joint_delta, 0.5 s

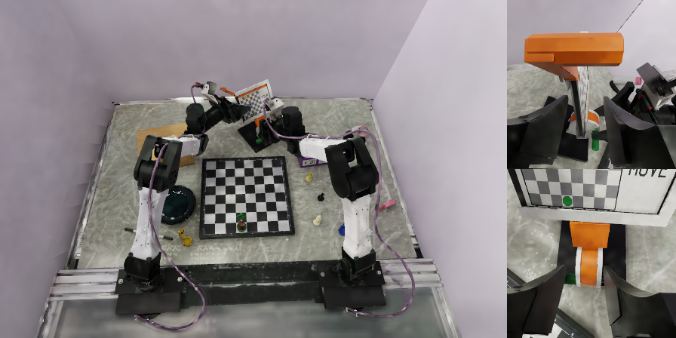R joints 21 124 78 18 -12 -5, 527 -71 78, 73 50 -45, 56 -83 -2, 52. L joints -17 140 91 58 34 -40, 574 19 165, 63 -77 14, -69 -46 57, 48. Camera -173 22 953, 52 -4 -86, -4 -100 2

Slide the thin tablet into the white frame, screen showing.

R500500496526514503501 L510500495502515492501
